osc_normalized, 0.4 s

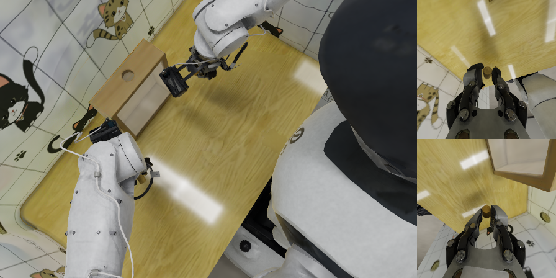R 421 -95 234, 21 7 -97, 93 -33 18, 17. L 389 216 217, 8 -3 -100, -44 -90 -1, 17. Camera 181 196 1023, 13 -19 -97, -81 -58 0

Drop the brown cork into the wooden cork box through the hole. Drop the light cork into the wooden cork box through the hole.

[0.209, 0.278, 0.230, 0.317, -0.217, -0.210, 1.00, 0.320, -0.185, 0.278, -0.138, -0.312, -0.134, 1.00]
